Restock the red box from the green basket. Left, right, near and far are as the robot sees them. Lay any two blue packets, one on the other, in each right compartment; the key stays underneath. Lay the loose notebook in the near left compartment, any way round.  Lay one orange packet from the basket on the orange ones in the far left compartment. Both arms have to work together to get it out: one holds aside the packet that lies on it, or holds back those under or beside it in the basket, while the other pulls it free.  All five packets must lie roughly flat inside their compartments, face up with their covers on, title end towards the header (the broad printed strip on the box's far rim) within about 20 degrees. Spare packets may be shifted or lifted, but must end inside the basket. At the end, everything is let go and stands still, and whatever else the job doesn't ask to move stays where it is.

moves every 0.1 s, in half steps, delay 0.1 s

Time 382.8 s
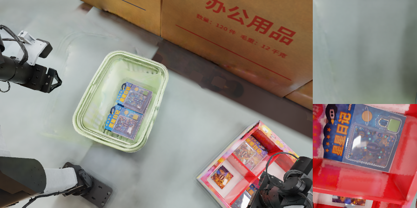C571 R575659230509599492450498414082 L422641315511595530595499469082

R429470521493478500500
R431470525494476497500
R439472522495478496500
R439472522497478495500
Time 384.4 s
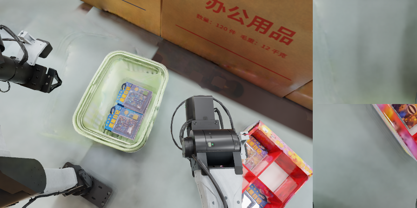C571 R538644263523596513514509402082 L422641315511595530595499469082

R455490526492468486500
R459492524490470487500
R456492528492468486500
R455492529492466486500
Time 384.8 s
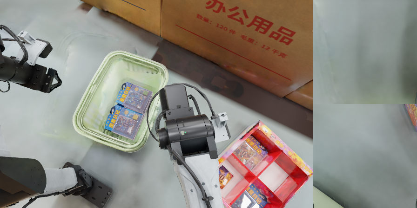C571 R527641272525595520533511406082 L422641315511595530595499469082

R461492525492470486500
R456494528492468486500
R456494531492466486500
R460498526492468486500
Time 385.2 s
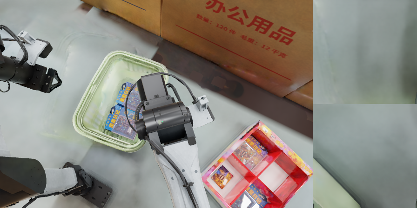C571 R519638279525593525547512412082 L422641315511595530595499469082

R456498528492466486500
R454500532494464485500
R460500531494468485500
R457504533494466485500
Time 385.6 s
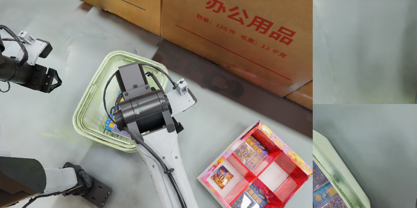C571 R509635287523592533563511424082 L422641315511595530595499469082

R454504536494464485500
R466506525492470486500
R462510530495468487500
R459514533495466487500
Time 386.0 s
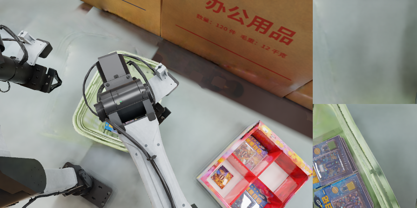C571 R501634294520590538575511435082 L422641315511595530595499469082

R452516545499464487500
R447524548500464488500
R453534542500466488500
R456538544501468490500
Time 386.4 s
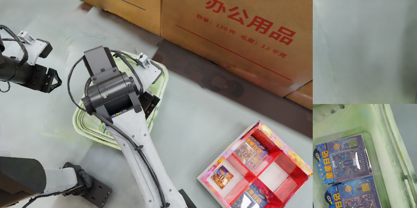C571 R492635302516588544585510449082 L422641315511595530595499469082

R463544540502472492500
R466550536502474492500
R475544524499480494500
R479546519497482495500
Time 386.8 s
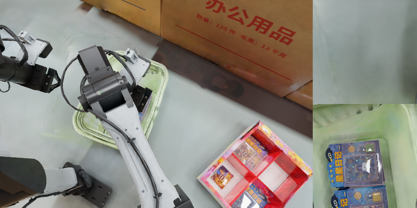C571 R488638307514587548591508459082 L422641315511595530595499469082

R480542517498486497500
R484548512495486496500
R483546507495488496500
R485542506496490498500
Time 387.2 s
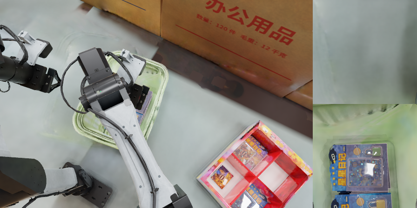C571 R486642310513586549593507464082 L422641315511595530595499469082

R486538504496490498500
R489532502496492500500
R492530498495494499500
R492530495493494500500
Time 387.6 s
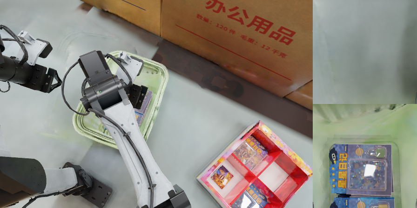C571 R485646311512586550594506467082 L422641315511595530595499469082

R495530491493496500500
R495530491492496498500
R497524490493496500500
R495518491493496500500
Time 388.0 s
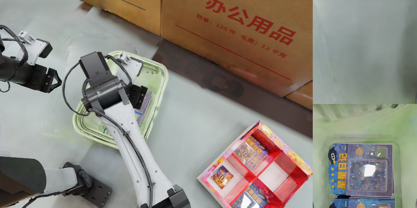C571 R485647311512586550594505468082 L422641315511595530595499469082

R495520491493496500500
R497518490493496500500
R497518490493496500500
R498514492
R498508497
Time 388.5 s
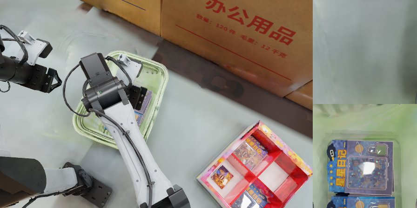C571 R484649310512587548595504469082 L422641315511595530595499469082

hold
hold
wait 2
R504518507500504500500
R508538514497506499500
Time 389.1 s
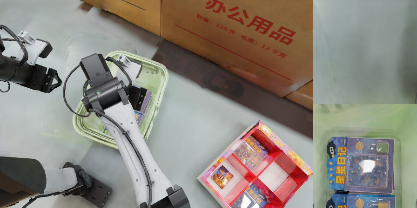C571 R484650310511587547595504469082 L422641315511595530595499469082

R513556513491508496500
R516568516485512495500
R513574518483512494500
R514566520485514495500
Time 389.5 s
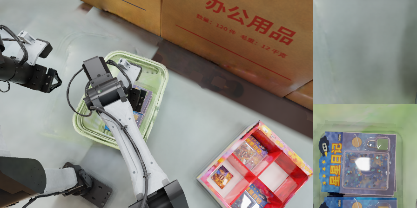C571 R484660311515590541595499469082 L422641315511595530595499469082

R514550524492512498500
R514538527496512500500
R512534528501510502500
R512536528501508502500
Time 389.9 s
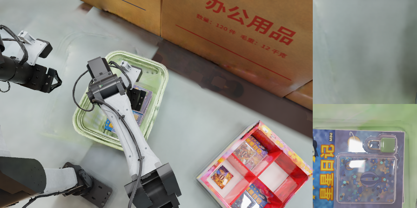C571 R484668314517591537594496467082 L422641315511595530595499469082

R514538520501508502500
R515546517501508502500
R513540511498506501500
R513536511500506500500
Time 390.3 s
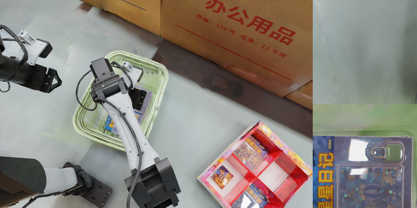C571 R484674316517592536594496466082 L422641315511595530595499469082

R513528513501506502500
R513526511500506500500
R514526508500506500500
R514526508500506500500
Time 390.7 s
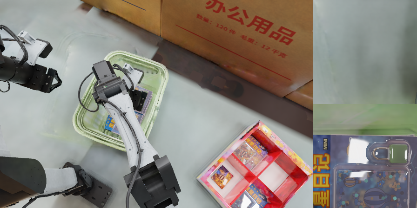C571 R484676316517591537594497466082 L422641315511595530595499469082

R516528507497506499500
R516524504497506499500
R518524503497506499500
R517524501497506499500
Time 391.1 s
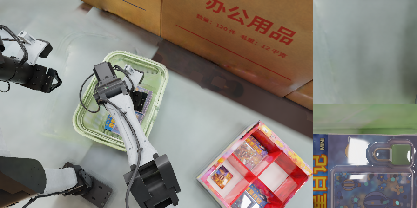C571 R484678316517592536594496465082 L422641315511595530595499469082

R517520501497506499500
R515512505
R513508506
R514508504
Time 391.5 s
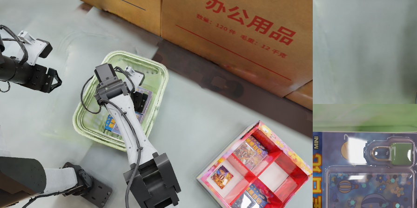C571 R485680316517592536594496465082 L422641315511595530595499469082

R512508505
R508508502
R503508501
hold
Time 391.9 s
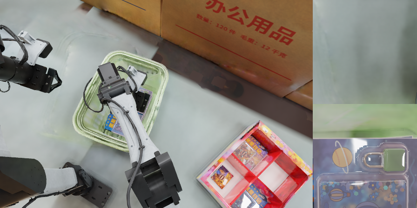C571 R487681316518592535593496463082 L422641315511595530595499469082

hold
hold
R499500498499500498474
R499500498499500498474
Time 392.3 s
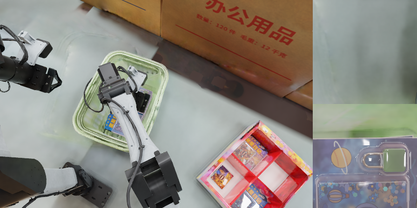C571 R487681317518592535593496463071 L422641315511595530595499469082

R499500498499500498485
R500498500499500498488
R500498500499500498489
R502498499500500500489
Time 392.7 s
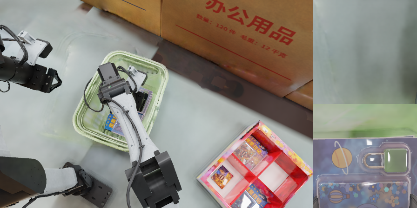C571 R486681317518592535593496463068 L422641315511595530595499469082

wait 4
R505482488496500498490
R507464480492502495490
R506434478498506497490
R502408480503508498490
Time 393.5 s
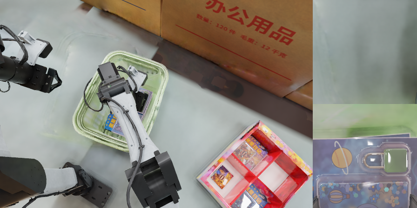C571 R487679315519593533592494462068 L422641315511595530595499469082

R497398483512512500490
R493384481517514501490
R492374475521516504490
R494358471524516505490
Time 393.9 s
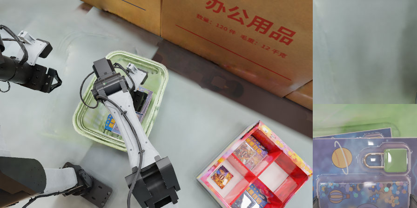C571 R487671312522592532590493457068 L422641315511595530595499469082

R502348468527520507490
R508348467527522507490
R522356459526526508490
R532364456524528509490
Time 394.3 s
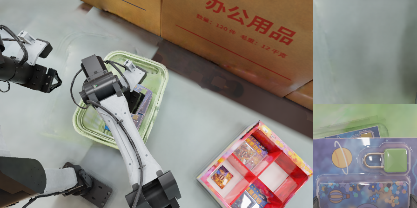C571 R486656309523590537586499449067 L422641315511595530595499469082

R553368448522536513490
R567368444522542517490
R581386448523546519490
R591406453524548521490
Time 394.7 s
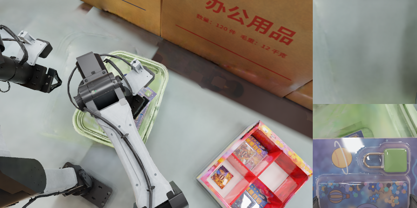C571 R491641302523588540577509437067 L422641315511595530595499469082

R573438466518536515490
R565458473515534514490
R562472475515532514490
R558478473514528512490
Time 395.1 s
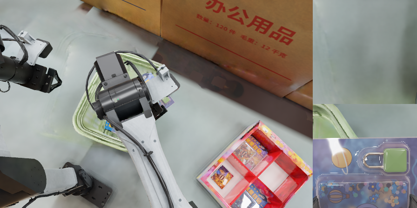C571 R504636294527588538561516422067 L422641315511595530595499469082

R568474469516530516490
R571468470519532517490
R564472471517528518490
R564480471516528516490
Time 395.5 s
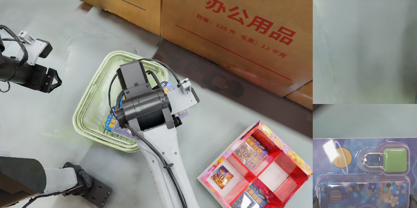C571 R515636289529589536549518415067 L422641315511595530595499469082

R563488470515528517490
R561490469514528515490
R563490470514528515490
R565490469515528514490
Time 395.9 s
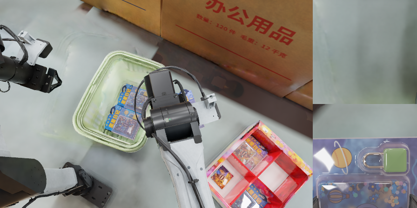C571 R528639282530590532532522408067 L422641315511595530595499469082

R563490470515526514490
R565492469515528514490
R566492470515528514490
R560494472514526512490
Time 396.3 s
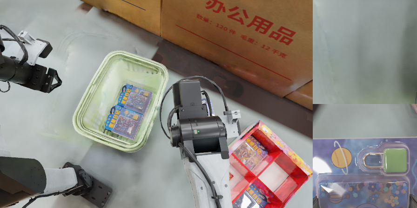C571 R540641276531591528515525404067 L422641315511595530595499469082

R562496471513526513490
R563498470514526512490
R562498471514524512490
R563498470513526511490
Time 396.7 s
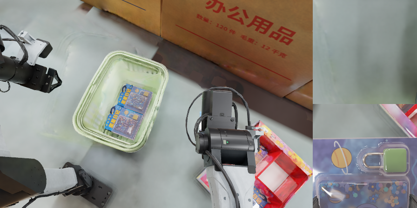C571 R550644270530592524500526403067 L422641315511595530595499469082

R563496472513526511490
R562498475515524510490
R564500471515524510490
R564500471515524510490
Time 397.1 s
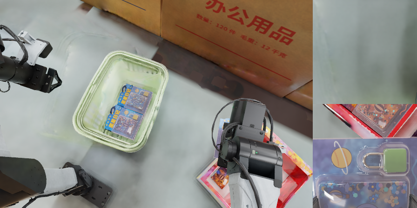C571 R563648263529594520480526406067 L422641315511595530595499469082

R562496475514524508490
R562498475514524508490
R564500474512524509490
R554502477511520507490
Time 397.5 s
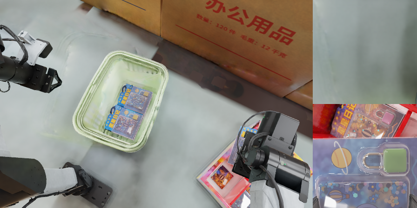C571 R575650257528594518463528411067 L422641315511595530595499469082

R557504478510520506490
R558512477509520507490
R546510484507514508490
R553512480507518508490
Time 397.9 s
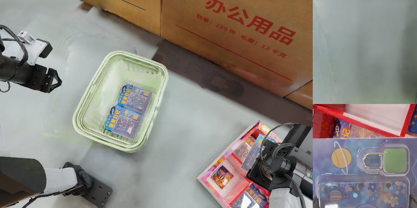C571 R584652251527595516449528419067 L422641315511595530595499469082

R554512482507518508490
R561510481509520507490
R567508479509522507490
R561500485509518504490
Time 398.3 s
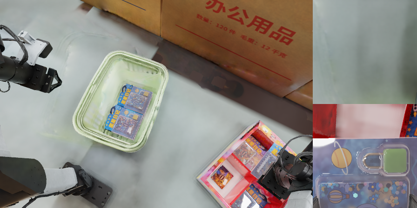C571 R591657246523597512439524425067 L422641315511595530595499469082

R556492493510516501490
R540484502511510498490
R534484503511508498490
R533484504511508498490
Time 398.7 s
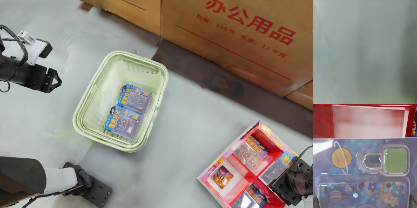C571 R598660242521597510431522431067 L422641315511595530595499469082

R533486501508508498490
R532486502508508498490
R528484504508506498490
R526484505510506497490
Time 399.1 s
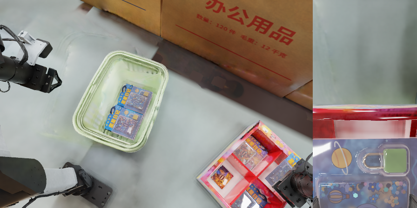C571 R602661241520598509428521434067 L422641315511595530595499469082

R524482505510506497490
R524484505508506498490
R524484505507504496490
R522482506507504496490
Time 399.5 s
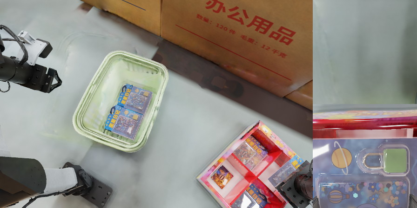C571 R604661240520598509425521437067 L422641315511595530595499469082

R516482507507502496490
R514480508507500496490
R512480509507500496490
R512480509507500496490
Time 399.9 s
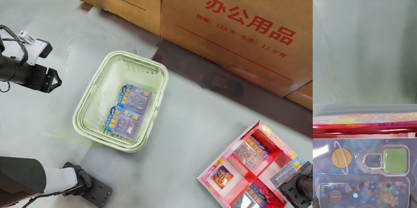C571 R605661239520598509425521438067 L422641315511595530595499469082

R511480510507500496490
R510484508505500497490
R503492505
hold
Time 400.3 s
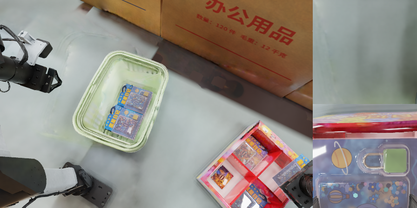C571 R606659241522597512425524438067 L422641315511595530595499469082

hold
hold
R496500509509500504490
R493498520520500507490
R492500526524502509490
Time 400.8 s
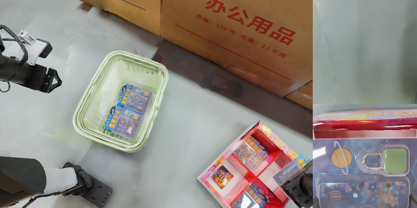C571 R606659241521597514425525439067 L422641315511595530595499469082

R492502526527502510490
R490514518521502508490
R489526509515502510490
R485538497504500507490
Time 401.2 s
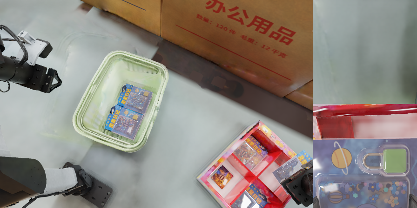C571 R606660244516596524423527443067 L422641315511595530595499469082

R487542494495498503490
R486548488489498504490
R484550484485496506490
R489552481481496507490
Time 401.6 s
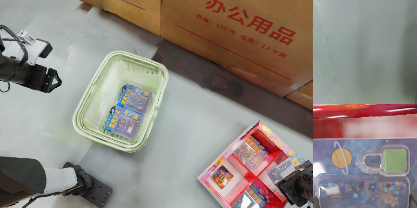C571 R604665243513596523422524443067 L422641315511595530595499469082

R489552481479494508490
R493548483479492508490
R494544485478490506490
R495538487478490506490
